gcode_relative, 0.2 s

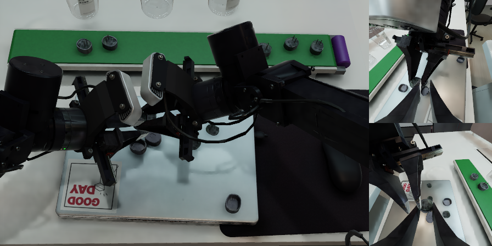R 347 19 108, 3 85 -53, 100 -6 -4, 27. L 324 28 119, 30 -80 -52, -95 -32 -6, 19. Camera -2 -4 724, 48 -5 -87, -2 -100 5

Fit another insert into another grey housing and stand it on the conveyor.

T1 G91 G1 X54.1 Y8.3 Z-6.9 A0.0 B0.7 C-5.6 S0.0
T2 G91 G1 X7.9 Y-26.2 Z-24.9 A0.0 B-0.3 C16.4 S22.7
